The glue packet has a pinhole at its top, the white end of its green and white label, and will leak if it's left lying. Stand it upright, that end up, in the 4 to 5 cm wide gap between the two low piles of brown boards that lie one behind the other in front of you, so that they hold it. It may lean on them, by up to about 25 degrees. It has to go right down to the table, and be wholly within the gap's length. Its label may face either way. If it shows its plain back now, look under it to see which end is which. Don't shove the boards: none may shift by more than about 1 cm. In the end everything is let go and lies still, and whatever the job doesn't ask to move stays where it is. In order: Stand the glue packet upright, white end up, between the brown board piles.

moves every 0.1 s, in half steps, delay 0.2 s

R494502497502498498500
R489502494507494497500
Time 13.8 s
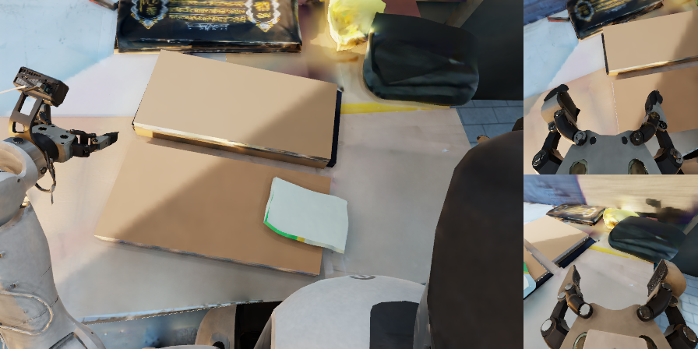C567 R656654351459523588591500542121e653674231 L431652336522558578595504470120e439661227

R466510475520482489494
R448516462534474482494
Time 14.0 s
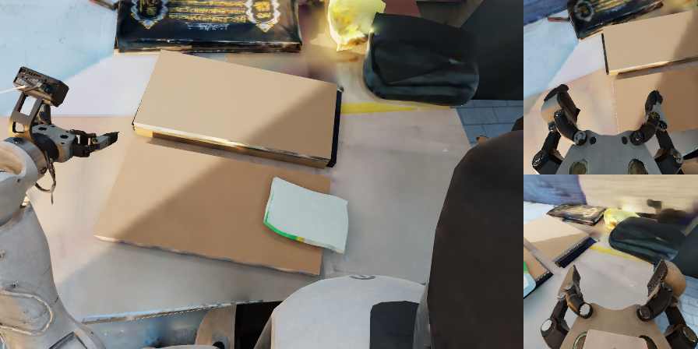C567 R655654351458522588590499544121e653674230 L431652336522558578595504470120e439661227

R430526451542466479490e509488428
R419524444549460478493e560446405
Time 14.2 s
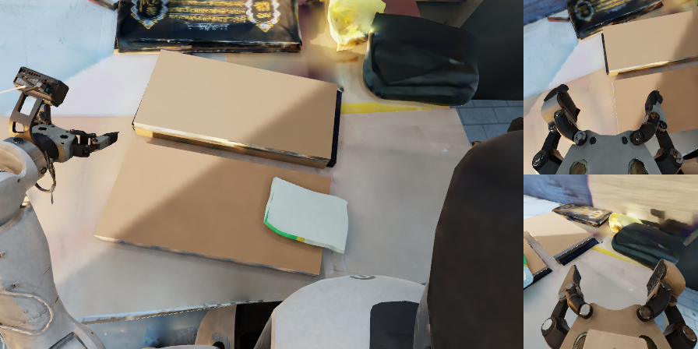C567 R650655348451516586585488551118e650676229 L431652336522558578595504470120e439661227

R398540426553450467489e568438415
R374552410562438461493e562438436
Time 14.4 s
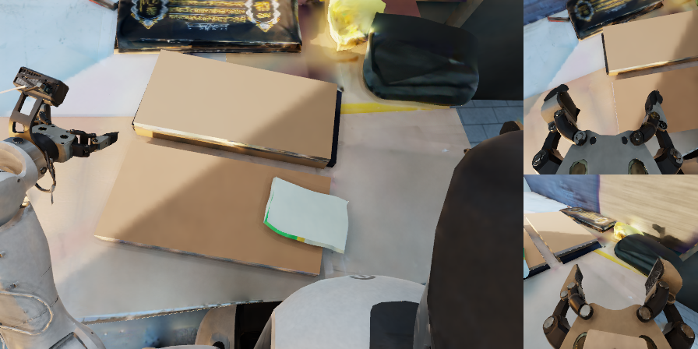C567 R646655345446507584581477554112e649676225 L431652336522558578595504470120e439661227

R357558395569428456489e569430456
R339566377576418451493e573428477
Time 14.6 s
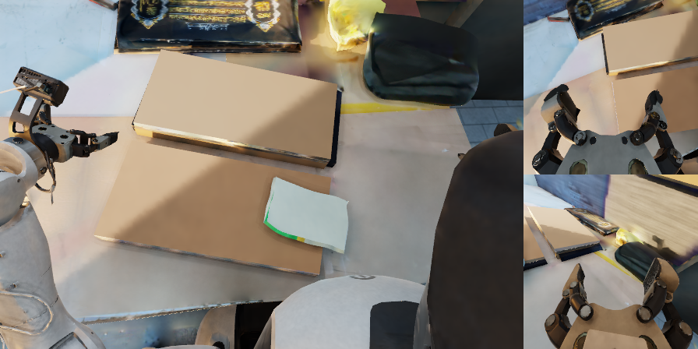C567 R642656343441501581575465556106e653673219 L431652336522558578595504470120e439661227

R326584360581410448489e567436500
R322600350581406444493e557448521
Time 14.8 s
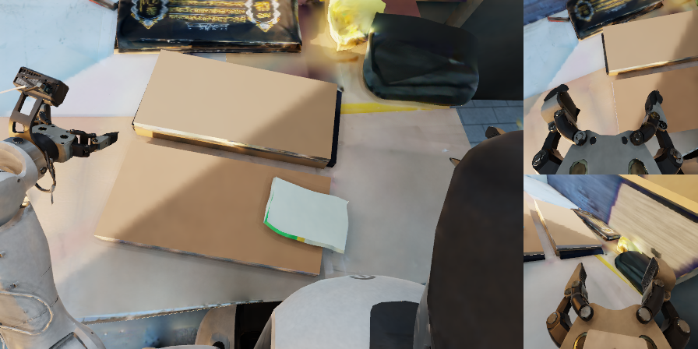C567 R636657340434495575567450555100e657669217 L431652336522558578595504470120e439661227

R330612349578408443489e544462537
R356610366568420449492e532476547
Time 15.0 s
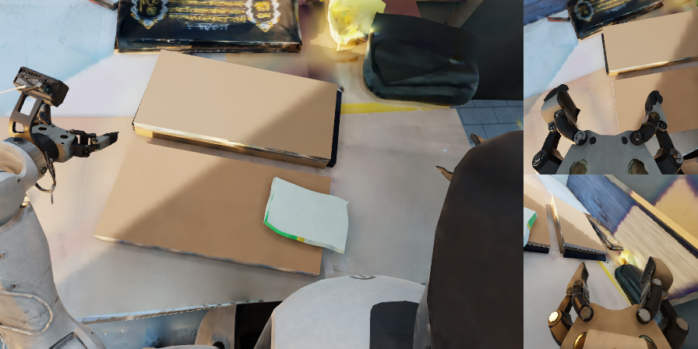C567 R621662331417489555543425550092e663664218 L431652336522558578595504470120e439661227

R399582417551444467489
R417558442550456472493
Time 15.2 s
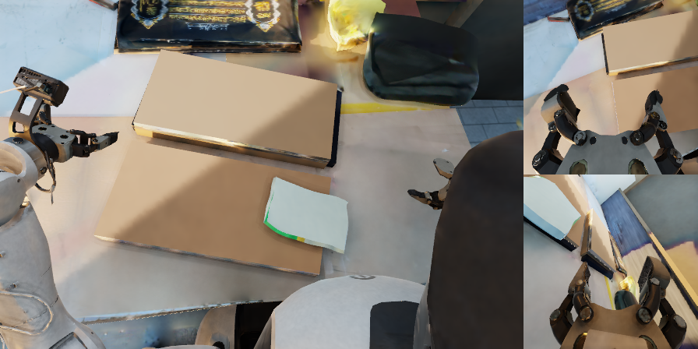C567 R608672318405495530517410539087e665662221 L431652336522558578595504470120e439661227

R423564451543464477492
R428570458536468482494e503498541
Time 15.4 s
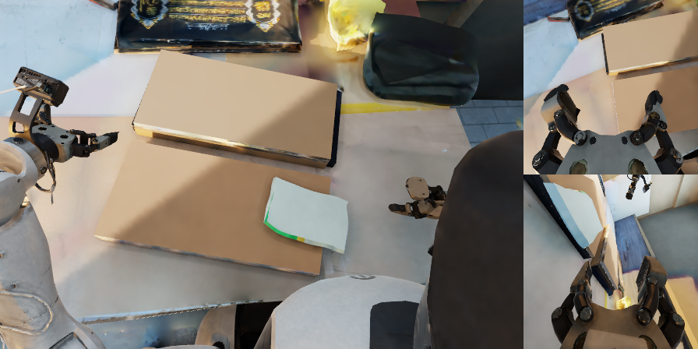C567 R598680310401503511500403523081e666662225 L431652336522558578595504470120e439661227

R446580474520480489500e499500536
R468588488507492493500
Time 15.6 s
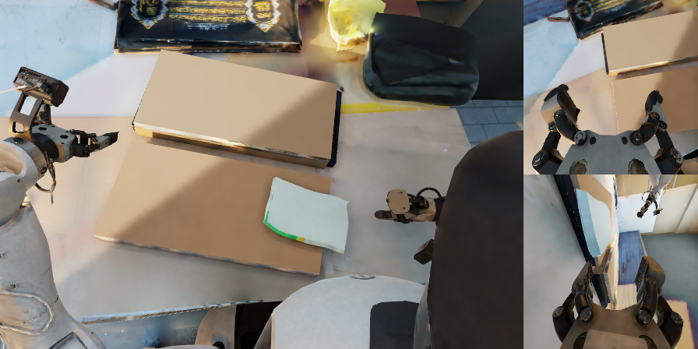C567 R588689304401511497489401503075e665663230 L431652336522558578595504470120e439661227

R480560496
R488530500
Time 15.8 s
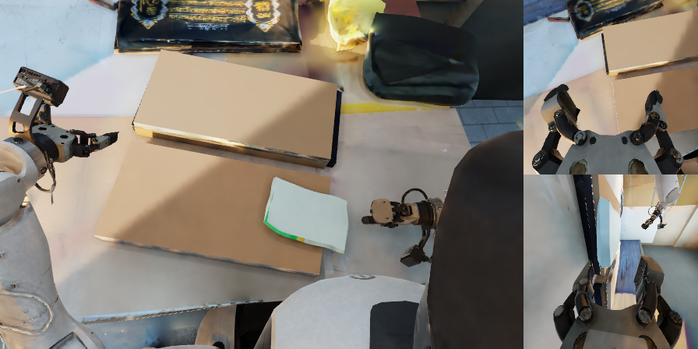C567 R585698302401514494486401499074e664664232 L431652336522558578595504470120e439661227

R497510504e508490514
R500504502e512488512
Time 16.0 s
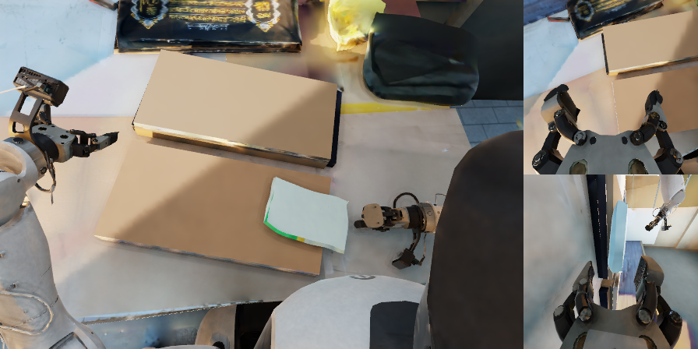C567 R584701302401514494486401499074e663666233 L431652336522558578595504470120e439661227

R504502501
hold
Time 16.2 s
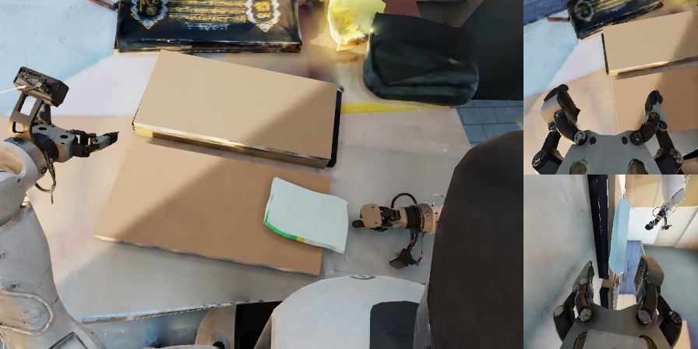C567 R583702302401514494486401499074e664665234 L431652336522558578595504470120e439661227

hold
R494500501
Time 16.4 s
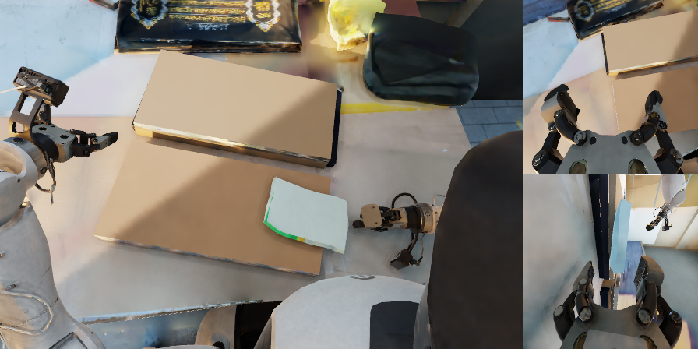C567 R583702302401514494486401499074e664665234 L431652336522558578595504470120e439661227

R484500499
R461498491
R439496487e497504506
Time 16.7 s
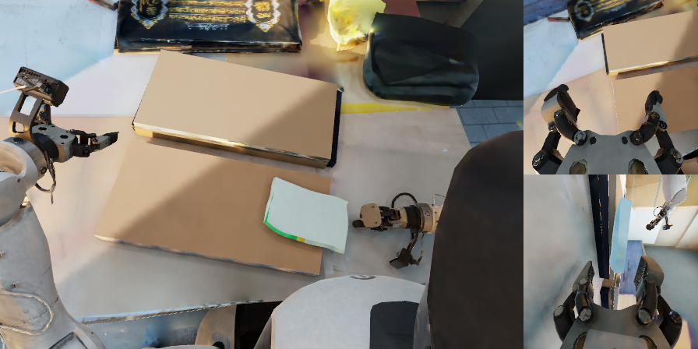C567 R583702302401514495486401499074e664665234 L431652336522558578595504470120e439661227

R438496485e495504507
R448498486
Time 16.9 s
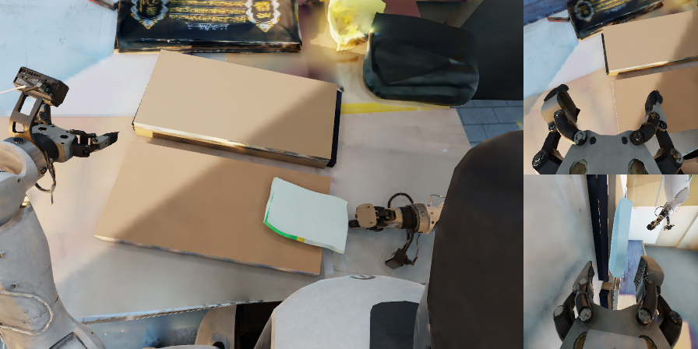C567 R578702302401514495486401499074e663665234 L431652336522558578595504470120e439661227

R465496494
R479496494
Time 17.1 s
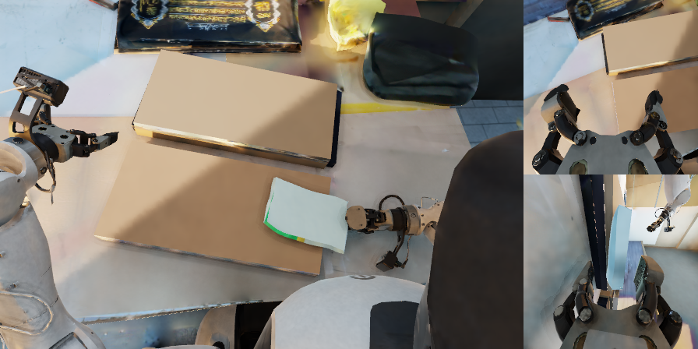C567 R572702300401514495486401499074e663666234 L431652336522558578595504470120e439661227

R492498499500498500460
R494498499500498500460
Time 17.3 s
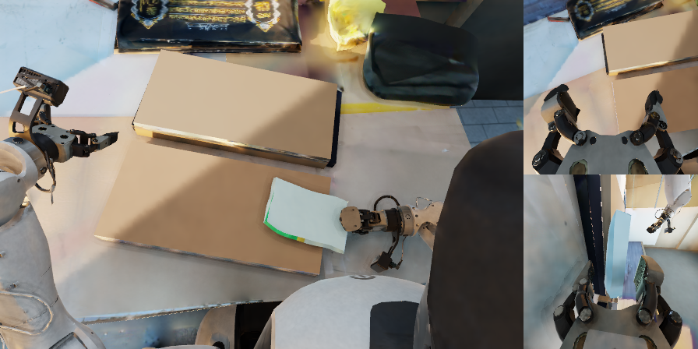C567 R570702300401514495486401499074e662666235 L431652336522558578595504470120e439661227

R496498499500500500460
R498500500500500500460
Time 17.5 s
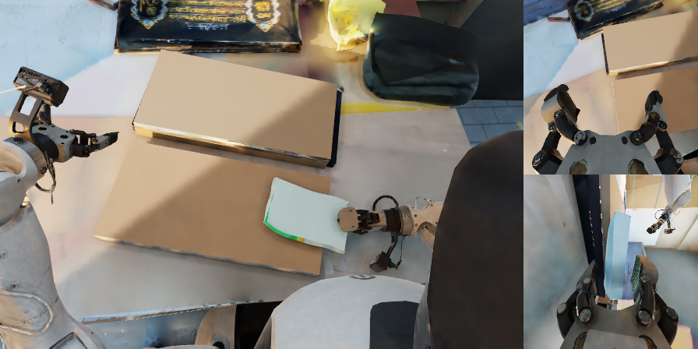C567 R569702300401514494486401499041e662667235 L431652336522558578595504470120e439661227

R498500500500500502469
R498500500500500502473
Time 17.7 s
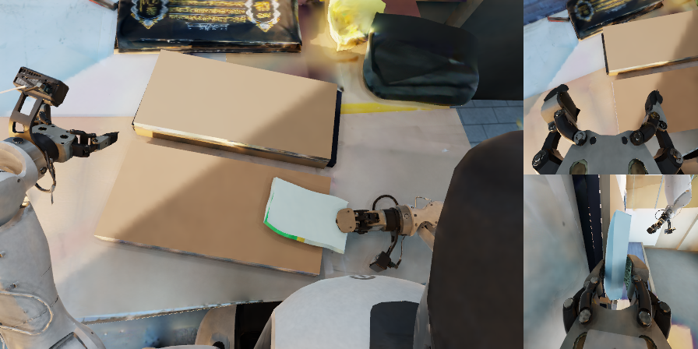C567 R569702300401514494486401499029e662667235 L431652336522558578595504470120e439661227

R498500500500500500473
R500500500500500500474
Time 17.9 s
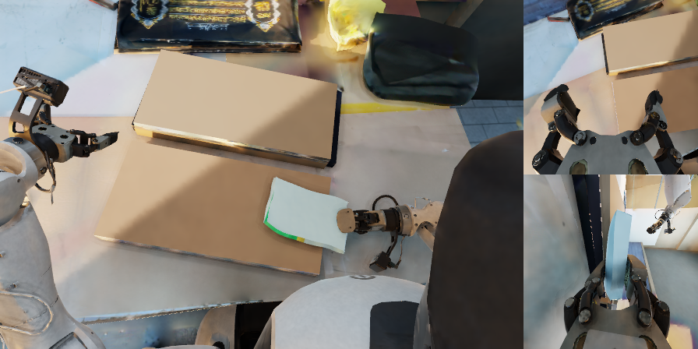C567 R569702300401514494486401499028e662667235 L431652336522558578595504470120e439661227

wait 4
R500496500
R500490500
R498468502
R495446503498502500490
